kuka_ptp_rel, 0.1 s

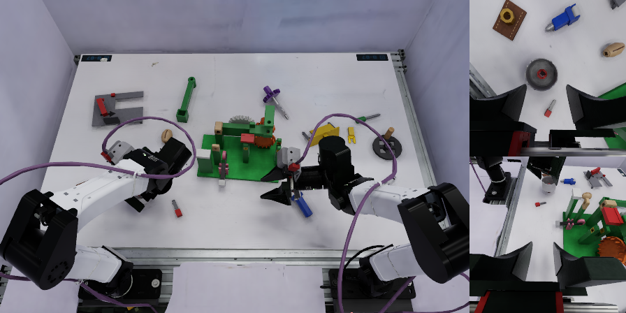R joints 25 81 24 30 -59 -26, 218 -51 116, 4 97 -23, 100 -4 2, 42. L joints -32 79 45 -51 -43 -87, 241 267 76, 40 54 -74, 82 -56 4, 83. Camera -155 3 955, 48 2 -88, 0 -100 -2

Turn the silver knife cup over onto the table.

R: GRIP(42.0)
L: GRIP(83.6)
